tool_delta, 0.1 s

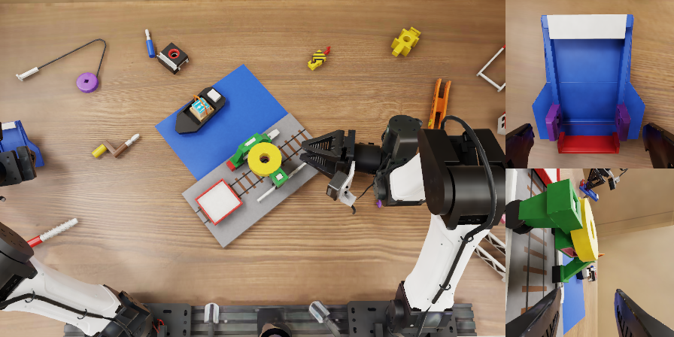R 101 812 299, -98 8 17, -4 -97 23, 40. L -523 841 295, -11 82 56, 98 0 19, 81. Camera 890, -1 95 31, 100 1 0

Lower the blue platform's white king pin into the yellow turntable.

R500500500500500500501 L503498511499499500501
